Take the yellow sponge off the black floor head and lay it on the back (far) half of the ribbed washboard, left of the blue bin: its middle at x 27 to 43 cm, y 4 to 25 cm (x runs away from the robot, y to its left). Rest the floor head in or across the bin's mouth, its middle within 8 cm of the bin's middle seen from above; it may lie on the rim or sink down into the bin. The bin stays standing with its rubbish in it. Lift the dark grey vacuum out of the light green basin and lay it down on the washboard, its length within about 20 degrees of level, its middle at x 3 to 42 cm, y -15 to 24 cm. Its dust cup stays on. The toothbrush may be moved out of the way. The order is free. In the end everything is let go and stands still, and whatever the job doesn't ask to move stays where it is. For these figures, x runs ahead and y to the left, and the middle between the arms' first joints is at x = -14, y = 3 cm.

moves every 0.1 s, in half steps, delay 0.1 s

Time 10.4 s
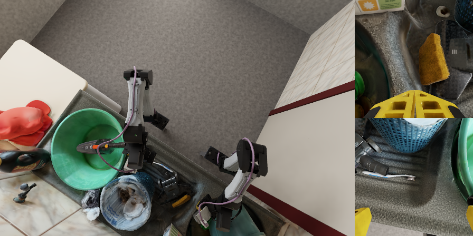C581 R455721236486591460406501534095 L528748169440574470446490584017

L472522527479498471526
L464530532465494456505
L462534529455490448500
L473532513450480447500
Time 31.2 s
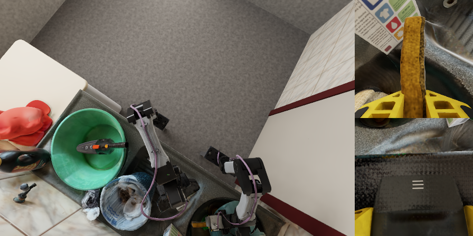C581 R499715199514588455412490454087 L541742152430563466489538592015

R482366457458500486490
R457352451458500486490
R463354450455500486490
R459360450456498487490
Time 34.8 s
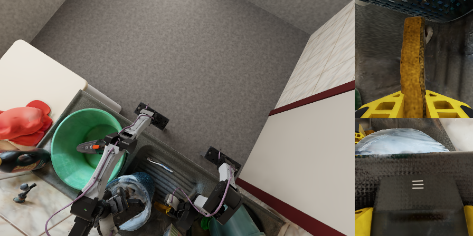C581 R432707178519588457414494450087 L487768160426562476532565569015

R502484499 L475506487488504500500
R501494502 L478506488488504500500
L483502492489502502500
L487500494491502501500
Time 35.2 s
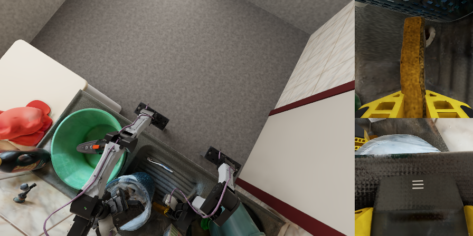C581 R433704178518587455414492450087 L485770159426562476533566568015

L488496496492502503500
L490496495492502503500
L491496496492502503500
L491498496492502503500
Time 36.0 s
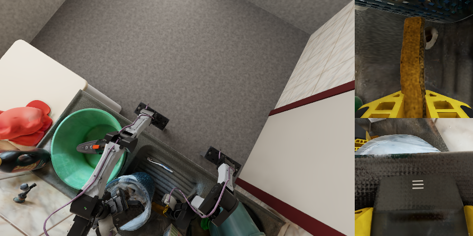C581 R433704178518587455414492450087 L484769158425561474533568565015

hold
hold
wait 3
R504530502507500507490 L493514497
R510556505515500516490 L486526492
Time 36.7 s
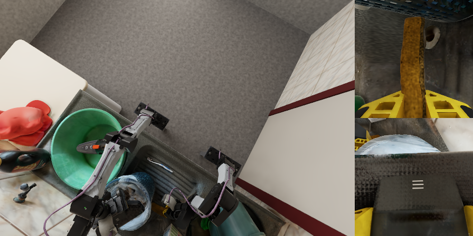C581 R433705178518588455414492450087 L483770158425560474533569565015

R514576508521500522490 L480536487
R512578504520500528490 L477538486
R504570502516502530490 L475532483
R495576510519502533490 L475530483
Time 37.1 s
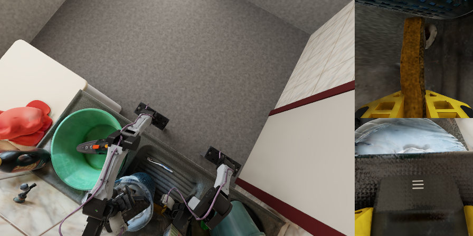C581 R438716179511593465416490447087 L480777156426562475534568565015

R491558508515502524490 L483518487
R495544508512502519490 L484518489
R496534505508502516490 L482526490
R498530511509504511490 L487526494
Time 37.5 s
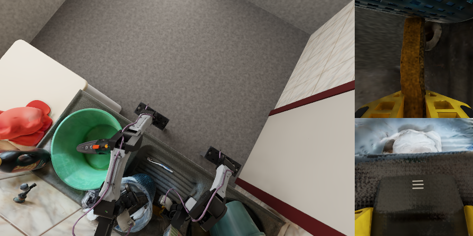C581 R438725179502595470417485446087 L476779153424559474533570563015

R499532513509504511490 L497522499
R500530514509504511490 L510522508506498494500
R501532516511502510490 L510520508507498493500
R501522516510502508490 L510520508507498493500
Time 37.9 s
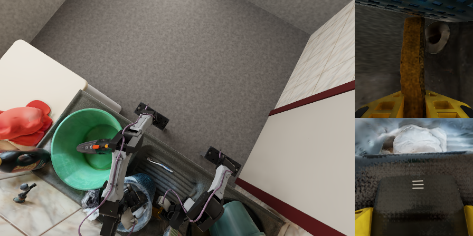C581 R439730179498596472418483446087 L475780152423558473532571562015

R501518516509502506490 L510518508507498493500
R502520518510502505490 L510518508506498494500
R502522518510502505490 L510518508507498496500
R503520519510502505490 L510518508507498496500
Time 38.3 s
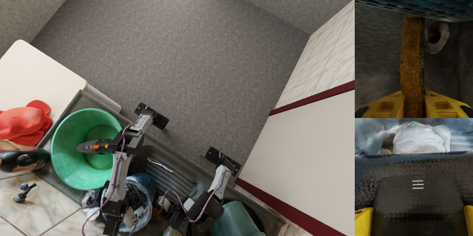C581 R439733179497596473418482446087 L475780152423558473532571563015

R503524519511502507490 L510516508506500494500
R503520519510502505490 L510516508506500494500
R503514519510502505490 L510514508504500495500
R501512521509502504490 L510514508504500495500
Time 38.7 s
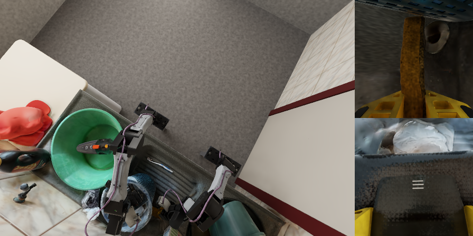C581 R440735179495596473418481446087 L475780152424558473532571563015

R501508521509502504490 L510514508504500495500
R499508522511502502490 L509514506504500495500
R501506521510502501490 L507512507
R501506521510502501490 L506510506
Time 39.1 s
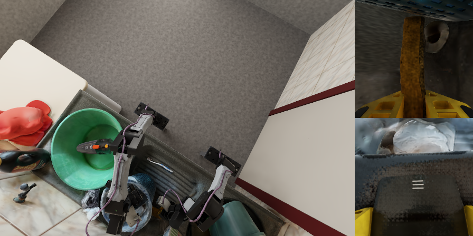C581 R440735179494596473418480446087 L475781152424559473532571563015

R499504517508502502490 L506510506
R501504516508500502490 L506510506
R500504514507500500490 L506508506
R500504512 L503506505
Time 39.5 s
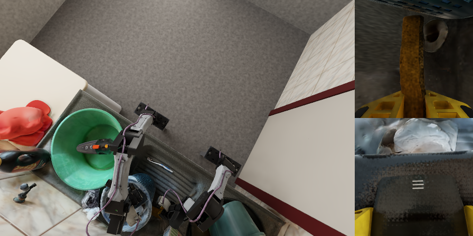C581 R440735180494597475418481446087 L475781152424559473532570564015

R500502507 L503506505
R499502506 L503504505
R500502504 L502504503
R500502504 L502504503
R500500504 L500502504
R500502504 L500502504
hold
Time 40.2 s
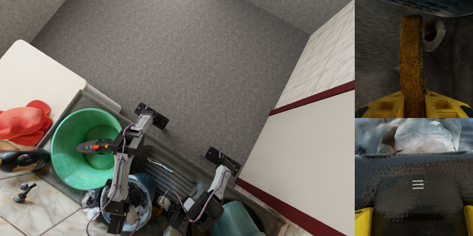C581 R440736181493597477418481446087 L475781152425560473532570564015

hold
R500500500500500500514 L501502502502502499525
R500500500500500500509 L499502503500502500525
R500500500500500500508 L491486494496502505514
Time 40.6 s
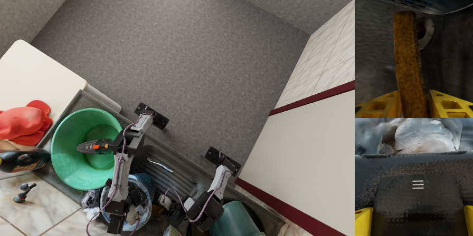C581 R440735182493597477418482446094 L478786156428566477537564568038

R500502496 L479464478489500512500
R500508493 L480466480489500512500
R499510491 L480466480489500512500
R499510491 L480466480490500511500
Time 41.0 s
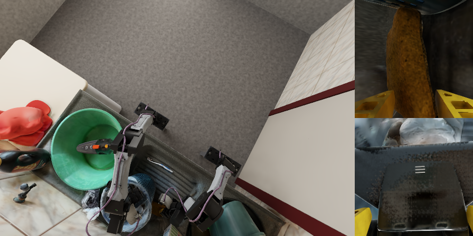C581 R440734182493597477418482446094 L478786156428566477537564568039

R499508491 L481468481490500511500
R499510491 L481468481490500511500
R500510493 L483472485492500510500
R498510494 L488478489494500509500
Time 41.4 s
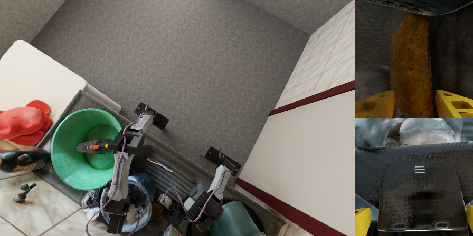C581 R440734182493597477418481446094 L477784154426563475535567566039

R500510496 L494484494496500505500
R501510497 L496490498
R500510500 L499494498
R501510502 L500494500
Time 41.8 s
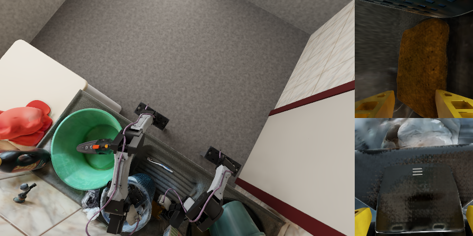C581 R440734181493597476418481446094 L476783153425561474534568565039

R501510502 L500494500
R501506502 L500496500
hold
hold
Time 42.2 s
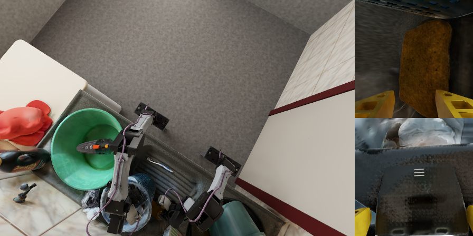C581 R440736182493597477418482446094 L476782153425561474533569564039

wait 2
R502486503 L508494505
R502474506 L513488506
R505438511 L530470514502500499511
R507404515 L544462522503500498511
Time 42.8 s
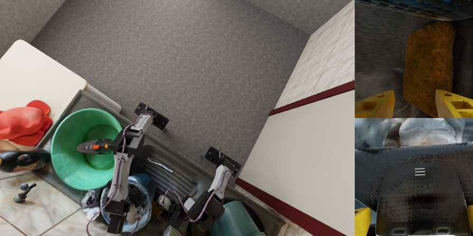C581 R440734182493597478418482446094 L476779154424559474533570564044

R507378529496506500500 L564456533510500494511
R504372544496512500500 L572454542514500491506
R491392579493536500500 L584464570527500483500
R478398604486560500500 L595476594541502474500
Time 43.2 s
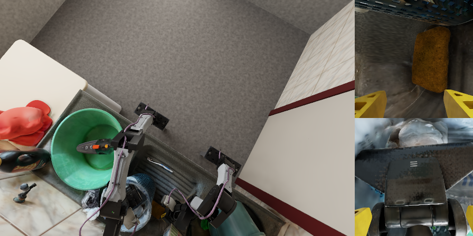C581 R441721184493597477415482450094 L485767158424560474532568566055

R463412618479578501500 L584496625553502469500
R453426613474588504500 L571514647564502462500
R444446602473594505500 L542542672573500458495
R441460594473596505500 L519558691578500455495
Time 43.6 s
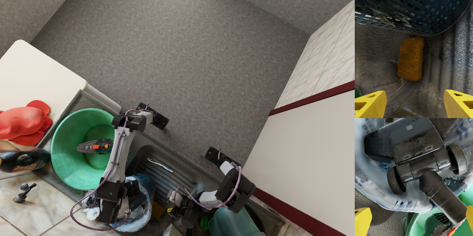C581 R438711203485596474403481486094 L493760175430571489539550577053

R441468590471596507500 L503566688574496456491
R441472590469596508500 L497564667567490456491
R443482590468596509500 L496552628554486461491
R443492590466596510500 L495548598543484463493
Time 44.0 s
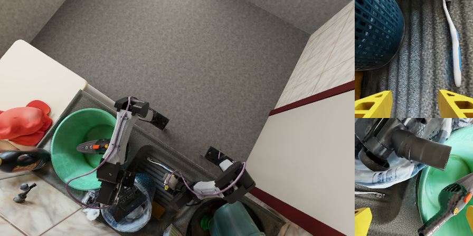C581 R432712218473593476407482532094 L489765204443580517549516586041

R445510589466598510488 L498538560530484472495
R446522586467598511488 L500530540521486477500
R446542584467598511485 L506526520513490483500
R447554581468596513491 L507524507508492486500
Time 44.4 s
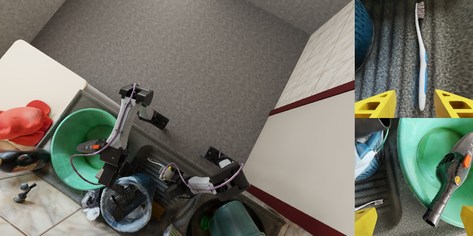C581 R427719233463591483432486572079 L487767212448582524545502589036

R448560578468594513488 L510522501504496488500
R448556571467590516492 L510522501502498489500
R451542557469578518491 L510522501502498489500
R455530545471568518495 L510522501502498489500
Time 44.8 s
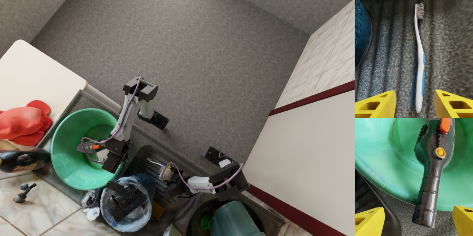C581 R422734246458591494469491595065 L487767213449582525544500590036

R460510527476550518500 L510518501501500490500
R467500519480536517500 L507512500498500494500
R473488510486522516500 L503506498
R477482508491514515500
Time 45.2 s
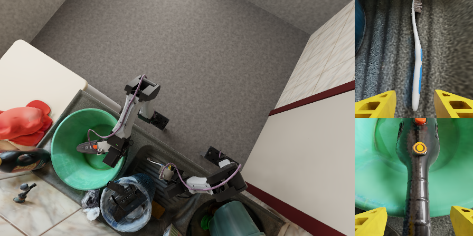C581 R420739250456589496488498599063 L488769213452584525543498590036

R479478504494510516500
R481478507497508514500
R482480509497506514500
R482480509499506513500
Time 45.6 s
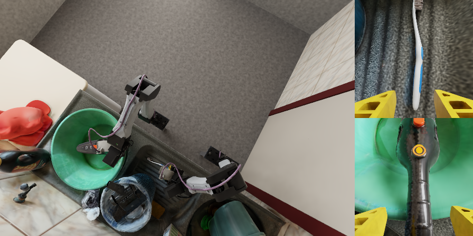C581 R419738250454589496490500600063 L489770213452584525543498590036

R485482507498504511500
R490490506500504507500
R494494502
hold
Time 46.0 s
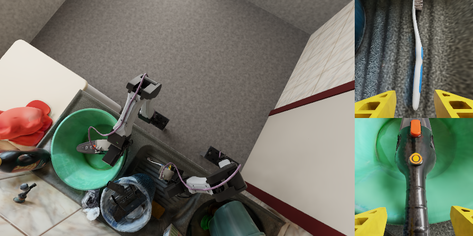C581 R417736251450586496492500600063 L489770213452584525543498590036

hold
hold
hold
R496526498499500484500 L488518510500508500500
R492552498501500468500 L477538519500514500500
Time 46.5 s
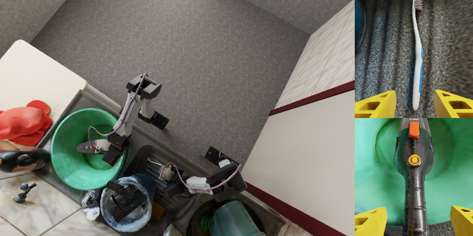C581 R416737251450586497494500600063 L488770213453585525544498590036

R492570495501498461500 L475546520501514502500
R499572487500492462500 L477536512500512504500
R504560481496488467500 L479520504500508507500
R507544481494488475500 L478506502499506510500
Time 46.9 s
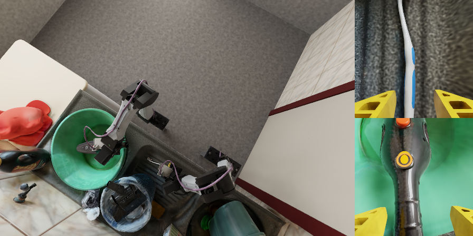C581 R413746252464593501498498600063 L487779215458586528549496587036

R506540484495490482500 L483506503501504509500
R508536486497490488500 L490506504502502506500
R508536490498492489500 L493508504502502506500
R508534495499492491500 L496508505
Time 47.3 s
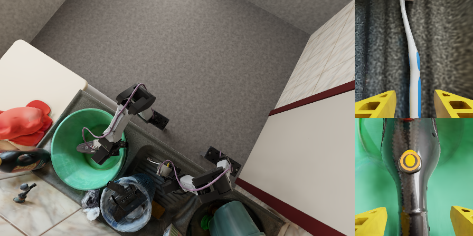C581 R412751251469595499496500600063 L485780215456585528550498586036

R507532496497494492500 L496508505
R507530496499494491500 L500510504
R507532496499494491500 L502510506
R507528496500494493500 L504508507
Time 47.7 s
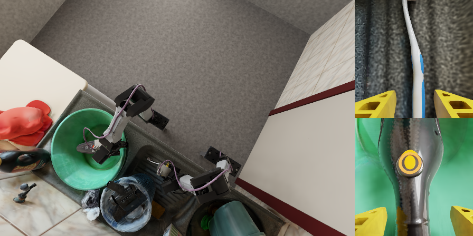C581 R411753251469595498496500600063 L484781215455585527551499586036

R510522496500494493500 L504506507
R510516496500494493500 L504504507
R512514497500494493500 L505504508
R513514499500494493500 L507502507
